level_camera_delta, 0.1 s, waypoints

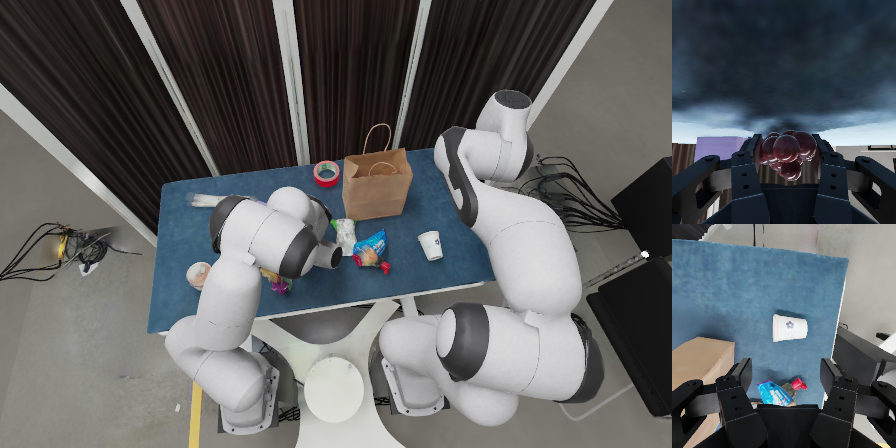R 338 844 548, 0 100 0, 25 0 -97, 60. L -265 1184 577, -77 46 44, -50 -1 -86, 42. Camera 1202, -1 88 47, 100 2 0

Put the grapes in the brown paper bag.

R500500500501500500501 L498498498500498498486
